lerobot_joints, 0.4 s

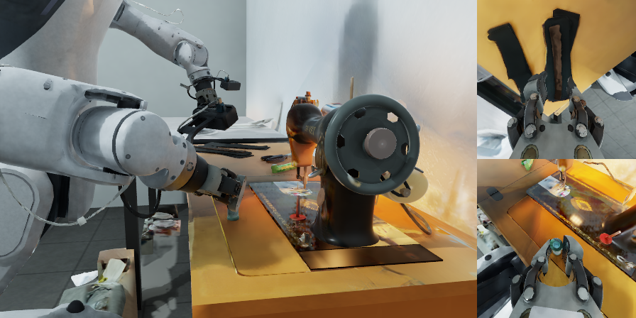R joints -118 -67 96 -112 -79 -39 10, 309 -189 44, 64 61 -46, 69 -72 0, 20. L joints 112 -5 -94 -92 28 -38 -31, 346 476 101, 28 -27 -92, -69 -72 0, 36. Camera 215 -792 222, 16 97 -19, 99 -17 0
{"right_j1.pos": -118.1, "right_j2.pos": -66.9, "right_j3.pos": 96.5, "right_j4.pos": -112.3, "right_j5.pos": -79.3, "right_j6.pos": -38.7, "right_j7.pos": 10.2, "right_grip.pos": 17, "left_j1.pos": 112.2, "left_j2.pos": -5.2, "left_j3.pos": -94.2, "left_j4.pos": -92.1, "left_j5.pos": 27.8, "left_j6.pos": -37.7, "left_j7.pos": -31.2, "left_grip.pos": 30}

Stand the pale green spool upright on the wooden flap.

{"right_j1.pos": -118.1, "right_j2.pos": -65.5, "right_j3.pos": 95.5, "right_j4.pos": -112.3, "right_j5.pos": -78.8, "right_j6.pos": -37.3, "right_j7.pos": 10.5, "right_grip.pos": 42, "left_j1.pos": 112.2, "left_j2.pos": -5.2, "left_j3.pos": -94.2, "left_j4.pos": -92.1, "left_j5.pos": 27.8, "left_j6.pos": -37.7, "left_j7.pos": -31.2, "left_grip.pos": 30}
